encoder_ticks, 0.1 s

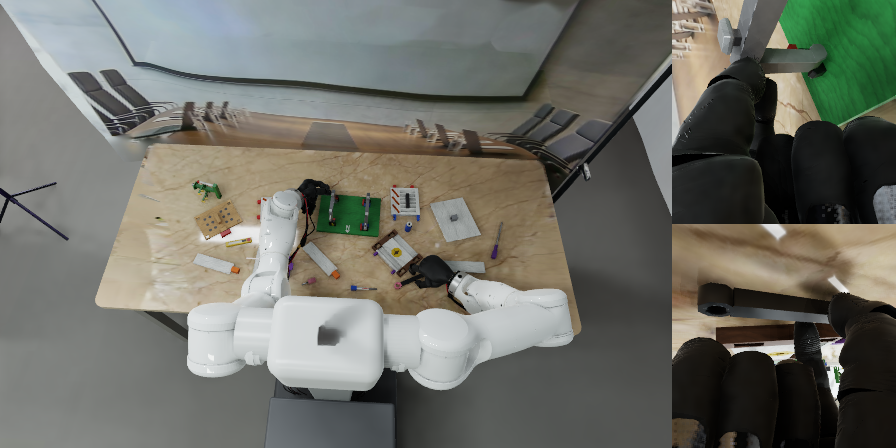R joints -36 -23 -31 -79 -31 -16 -53, 327 -262 12, -18 70 -69, -93 -35 -11, 19, tips 10 -131 186, 12 -160 186, -3 -130 114, 11 -124 105, 25 -126 96. L joints 57 -99 -99 -49 36 16 -26, 626 36 87, 27 -96 -3, 62 19 -76, 0, tips 0 152 192, -7 147 178, -25 138 99, -4 131 97, 12 130 94. Camera -166 -34 1308, 47 3 -88, 5 -100 -1
1643,1783,1699,1148,1692,1870,1440,19,10,-131,186,12,-160,186,-3,-130,114,11,-124,105,25,-126,96,2702,926,920,1489,2456,2228,1753,0,0,152,192,-7,147,178,-25,138,99,-4,131,97,12,130,94

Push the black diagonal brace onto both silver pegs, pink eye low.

1641,1782,1698,1140,1693,1879,1443,0,13,-134,183,14,-156,184,-3,-130,114,11,-124,105,25,-127,96,2702,926,920,1489,2456,2228,1753,0,-1,152,192,-7,147,178,-25,138,99,-4,131,97,12,130,94
